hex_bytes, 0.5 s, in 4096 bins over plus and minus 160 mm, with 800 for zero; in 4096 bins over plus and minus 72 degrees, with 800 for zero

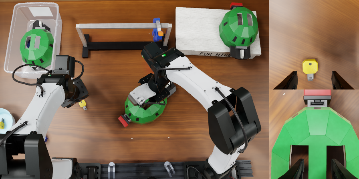R 44 812 225, -32 91 -27, -63 1 77, 34. L -212 834 245, 2 99 15, 86 -9 51, 42. Camera 894, 0 95 31, 100 0 0

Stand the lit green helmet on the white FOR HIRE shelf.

7FE7FB805800800800A377F47F780B7FA8078028E3
